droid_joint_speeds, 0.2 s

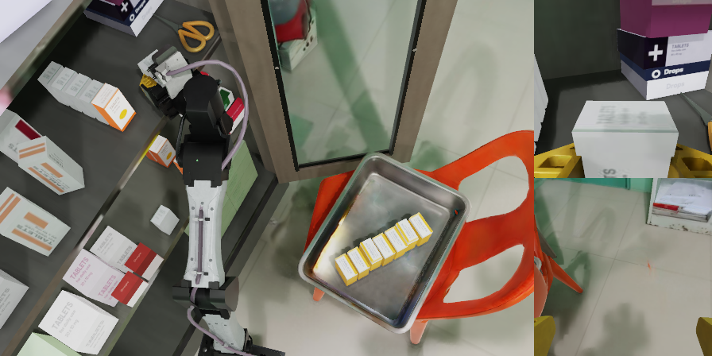R joints -63 92 96 -60 -48 -49, 279 -503 320, 84 1 -55, 2 -100 1, 94. L joints 9 108 132 -28 -47 -2, 459 423 526, 55 83 -4, 83 -55 -2, 40. Camera -3 -1 1289, 35 20 -92, 23 -96 -12

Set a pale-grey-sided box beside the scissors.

[0.00, 0.00, 0.00, 0.00, 0.00, 0.00, 0.00, 0.01, -0.09, -0.21, 0.18, -0.01, 0.00, 0.64]
